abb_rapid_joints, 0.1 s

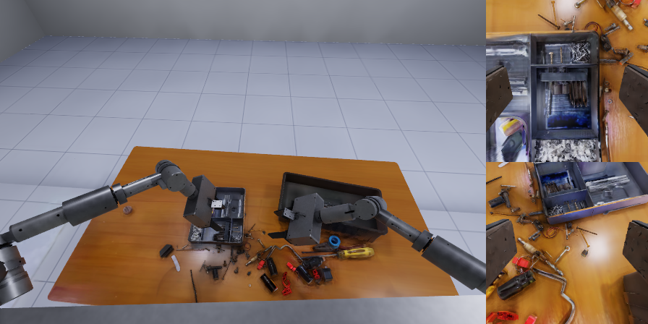R joints 107 -82 -116 -84 67 46 -50, 450 -118 166, 24 66 -71, 94 -34 0, 77. L joints 53 97 -49 -71 -52 63 44, 495 78 138, -3 -44 -90, -100 8 0, 78. Torso joints 17. Base. Camera 88 -4 895, 66 -1 -75, -2 -100 -1
T_ROB_R: MoveAbsJ [106.7,-81.5,-115.7,-84.0,67.3,46.5,-49.7], vmax, fine, tool0;
T_ROB_R: g_MoveTo 77.1;
T_ROB_L: MoveAbsJ [52.6,96.6,-48.7,-70.7,-51.6,63.3,44.5], vmax, fine, tool0;
T_ROB_L: g_MoveTo 77.7;
Set_torso [17.0];
Set_base [0.0,0.0,0.0];

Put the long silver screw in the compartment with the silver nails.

Stop;
